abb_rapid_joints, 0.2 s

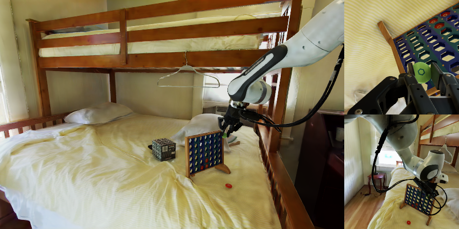R joints -18 13 -2 -120 13 148 9, 611 -209 237, 29 2 -96, 60 77 20, 30. Camera 181 592 522, 71 -67 -21, -68 -73 2
MoveAbsJ [-17.9,12.6,-2.3,-119.8,12.8,148.4,9.4], vmax, fine, tool0;
g_MoveTo 30.2;

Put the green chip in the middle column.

MoveAbsJ [-16.6,8.6,-0.2,-125.1,10.0,156.4,1.0], vmax, fine, tool0;
g_MoveTo 0.0;
